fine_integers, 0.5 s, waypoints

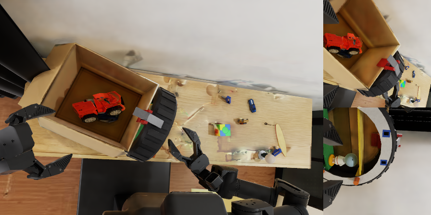R 261 -79 174, 73 68 9, 68 -73 3, 69. L 249 302 394, 28 -57 -77, -90 -44 0, 108. Camera 277 230 1019, 9 -27 -96, 8 -96 28
26054,-7944,17425,-16892,-7000,-18694,6930,24905,30157,39360,22554,-14044,8102,10780

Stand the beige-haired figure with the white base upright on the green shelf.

22315,-26345,17676,-19821,-11690,-14041,7498,24909,30172,39372,22545,-14037,8115,10758
